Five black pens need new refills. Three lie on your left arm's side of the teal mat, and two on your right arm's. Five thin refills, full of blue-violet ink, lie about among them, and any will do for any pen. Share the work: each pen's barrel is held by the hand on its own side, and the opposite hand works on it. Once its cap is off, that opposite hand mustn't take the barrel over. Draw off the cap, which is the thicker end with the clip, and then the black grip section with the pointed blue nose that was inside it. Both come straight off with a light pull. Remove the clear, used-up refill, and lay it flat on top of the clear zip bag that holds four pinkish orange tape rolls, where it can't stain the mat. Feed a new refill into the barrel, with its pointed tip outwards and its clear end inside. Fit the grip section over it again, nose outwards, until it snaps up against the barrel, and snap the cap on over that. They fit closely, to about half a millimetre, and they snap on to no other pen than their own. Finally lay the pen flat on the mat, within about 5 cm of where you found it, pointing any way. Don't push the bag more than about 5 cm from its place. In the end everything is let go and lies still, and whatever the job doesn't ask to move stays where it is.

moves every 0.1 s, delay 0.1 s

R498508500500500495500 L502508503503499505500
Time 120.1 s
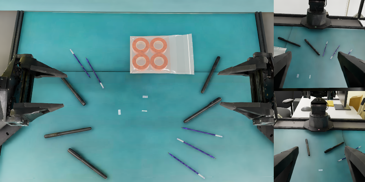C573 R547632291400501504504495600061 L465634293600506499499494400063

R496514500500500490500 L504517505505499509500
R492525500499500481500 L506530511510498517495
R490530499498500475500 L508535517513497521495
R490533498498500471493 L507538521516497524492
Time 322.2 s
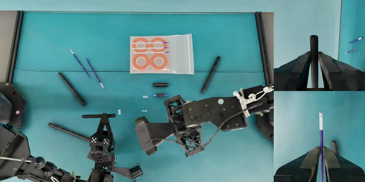C573 R534684277504600501472500596002 L483676288514499599499600501008

R467482525500521503499 L534501501
R463483522500509503499 L537503504
R468487515500503503499 L531503504
R474490509 L524504503
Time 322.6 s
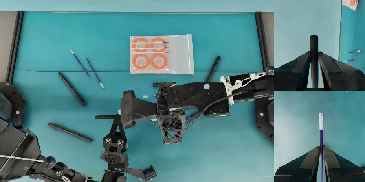C573 R525680284504600501496499600002 L492675287514499599499600501008

R482492505 L514503502
R489493504 L508503501
R493493505 L505503501
R493492505 L504502502
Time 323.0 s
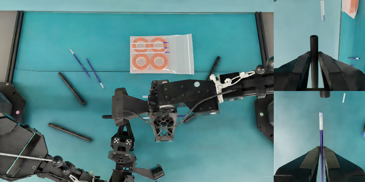C573 R521680285504600501496499600002 L496676287514499599499600501008

R493493504 L504503502
R494493504 L503502502
R495494503 L502502502
R497496503
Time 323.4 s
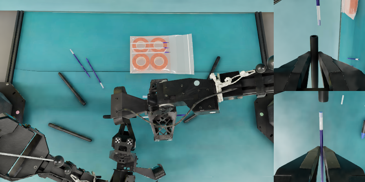C573 R520679285503600501497499600002 L497676287514499599499600501008

R498496501
R499497500
R499498500
R499498499
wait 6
R498499500
R494499501
R495500501
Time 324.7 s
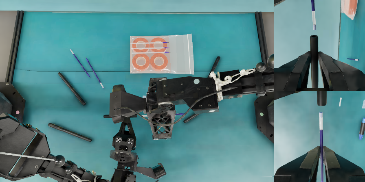C573 R519678286501600501497499600002 L497676288514499599499600501008

R498503501
R501505501
R501505501
R501505500
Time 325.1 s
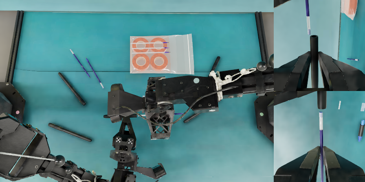C573 R518677286500600501497499600002 L497676288514499599499600501008

R501504500
R501503500
R500501501
hold
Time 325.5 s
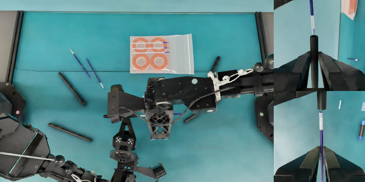C573 R518678286501600501497499600002 L497676288514499599499600501008

hold
hold
hold
R500501500
R498500499
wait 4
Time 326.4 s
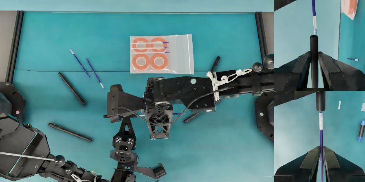C573 R518678286501600501497499600002 L497676288514499599499600501008

hold
hold
hold
R499498500
R499498500
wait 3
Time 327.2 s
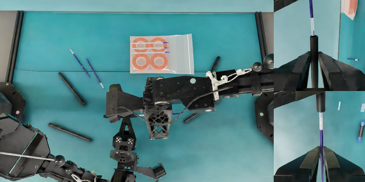C573 R517678286501600501497499600002 L497676288514499599499600501008

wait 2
R499500500
R498500500
R498500500
R498501500500500501499
R497500500
R496500499500500502499
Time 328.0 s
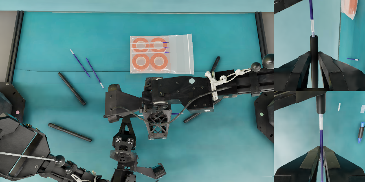C573 R517678286501600501497499600002 L497676288513499599499600501008

R497500500
R496500500500501502499
R494499500
R493500500
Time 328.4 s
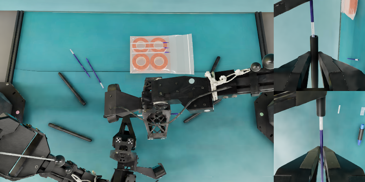C573 R516678286500600501497499600002 L497676288513499599499600501008

R492499499
R492500499
R491500499
R491500499
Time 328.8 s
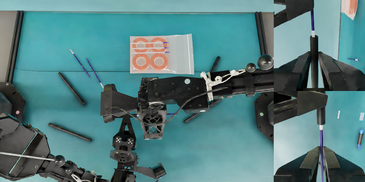C573 R513678286499600501497499600002 L497676288514499599499600501008

R494500500
R494500500
R493500500
R492500500
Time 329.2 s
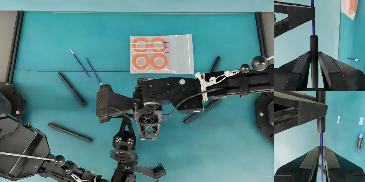C573 R511678286499600501497499600002 L497676288514499599499600501008

R494499500
R497499501
hold
hold
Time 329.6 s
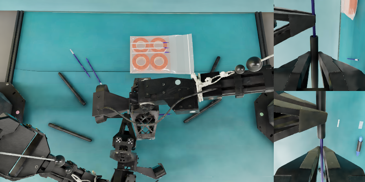C573 R509678286499600501497499600002 L497676288514499599499600501008

hold
R499499500500500501514
R500500500500500500509
R500499499500500501505
hold
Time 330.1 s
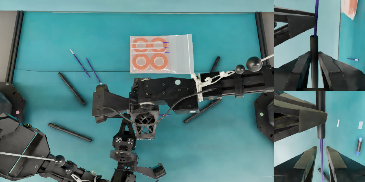C573 R509678286499600501497499600011 L497676288514499599499600501008

hold
hold
hold
R509501500500499503500
R518503500500499507500
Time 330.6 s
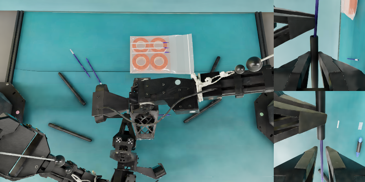C573 R509679286498600501497499600010 L497676288514499599499600501008

R522501501500500510500
R523501500500500511500
R519501500500499509500
R515501501500500507500
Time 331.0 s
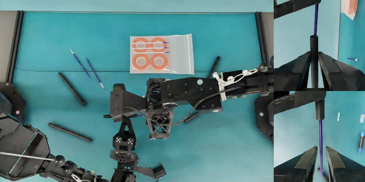C573 R516680286488599501497499600010 L497676288514499599499600501008

R509501500500500504500
R504500500
R501500499500500501490
R501499499500499500490
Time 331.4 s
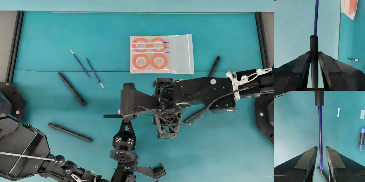C573 R519681286484599501497499600006 L497676288514499599499600501008

hold
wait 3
R491499499
R483498500500500498499
R482498499
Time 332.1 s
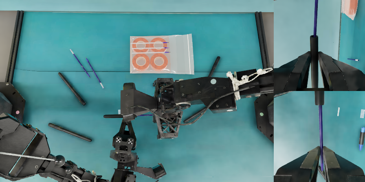C573 R518680286484599501497499600001 L497676288514499599499600501008

R483500500500500498499
R483501500
R483502499500500497499
R485502499
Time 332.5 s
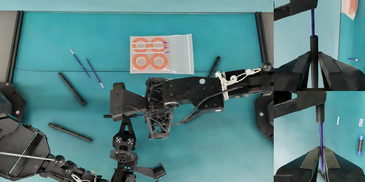C573 R513679286486599501497499600001 L497676288514499599499600501008

R489502500
R489502499
R488502500500500499499
R488501500
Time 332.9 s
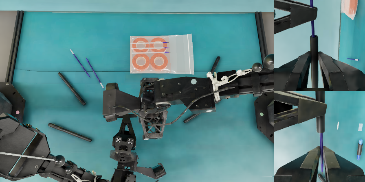C573 R510679286488599501497499600001 L497676288514499599499600501008

R488501500500500499499
R491501500
R493502500
R495502500
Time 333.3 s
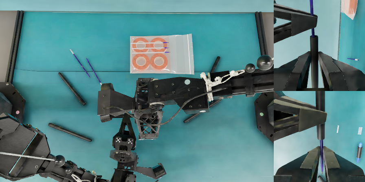C573 R508679286489599501497499600001 L497676288513499599499600501008

R495501500
R496502500500500500514
R495501500500500500511
R496501500500500500508
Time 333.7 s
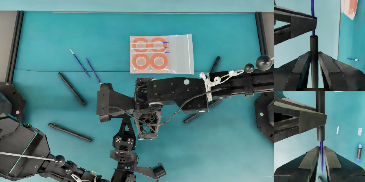C573 R507678286489599501497499600008 L497676288514500599499600501008

R499503500
R500502500
R501502500
hold
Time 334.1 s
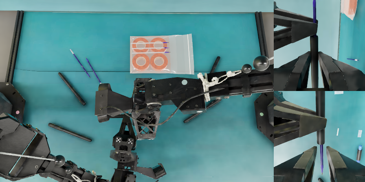C573 R507679286489599501497499600012 L497676288514500599499600501008

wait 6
R500490501500500500507
R500478501500500500507
R499478520500500500506
R498481539
R514500552500502503500 L491499499500500499492
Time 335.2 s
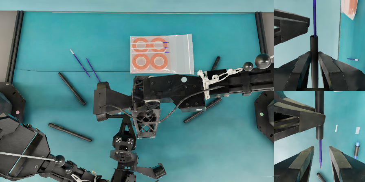C573 R507676288491600500495499600019 L497676288514499599499600501008

R529518553500503503500 L481499499
R542533540500503503500 L477499499
R547541529500502503500 L479495497
R534542516 L487495497
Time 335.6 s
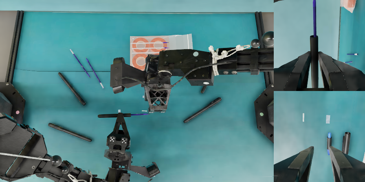C573 R517684305490600501498499600020 L492678288513499599499600501008

R519540508 L493495498
R508529503 L497495499
R505525501 L497495499
R504516501 L497495499
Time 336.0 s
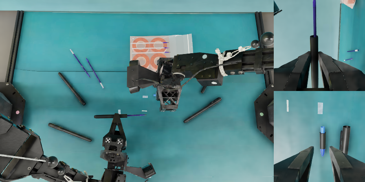C573 R523696307487599501498499600020 L490678288513499599498600501008

R504509502 L498495499
R504505501 L498496500
R504504502 L499497499
R503503500
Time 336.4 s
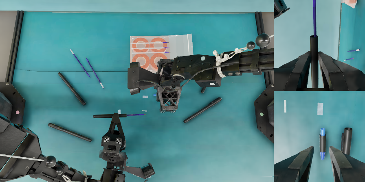C573 R524698307487599501498499600020 L490676288513499599500600501008

R502502501
hold
hold
hold
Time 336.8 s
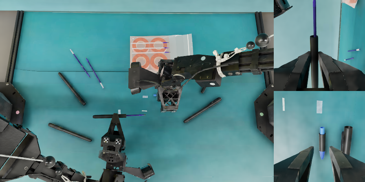C573 R524699307488599501498499600020 L490676288513499599500600501008

hold
R500503500
R500506500
R500508501
R500509500
R500509500
R500508500
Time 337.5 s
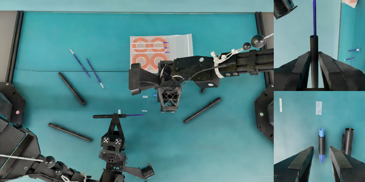C573 R524702308488599501498499600020 L490676288513499599500600501008

R500505500
hold
hold
hold
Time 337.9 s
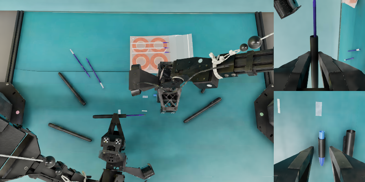C573 R524703308488599501498499600020 L490676288513499599500600501008

hold
R500500500500501500480
R500500500500501500480
R500500500500501500491
R500500500500501500495
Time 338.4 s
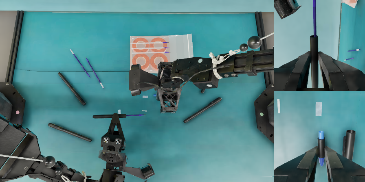C573 R524703308488599501498499600006 L490676288513499599500600501008

R500500500500500500495
R499500500500500500495
R500488500
R500476500
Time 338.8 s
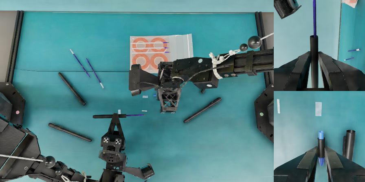C573 R525703308488599501499499600006 L490676288513499599500600501008

R504458489
R505442479501499504495
R508441462501498505495 L510500501
R511447450500496505495 L519501501
